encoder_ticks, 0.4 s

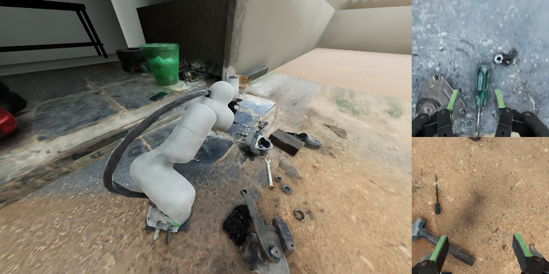R joints -9 -58 -30 -150 -12 121 -27, 302 -493 403, 46 0 -89, 1 -100 0, 91. L joints 53 57 19 -57 -18 120 35, 365 994 131, 7 13 -99, 61 -79 -7, 54. Camera 151 81 714, 0 73 -69, 100 0 0
1942,1392,1710,337,1908,3419,1744,91,2652,2692,2261,1398,1843,3414,2449,54

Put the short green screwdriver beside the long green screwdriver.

1942,1392,1710,337,1908,3419,1744,91,2681,2714,2238,1435,1822,3381,2474,54
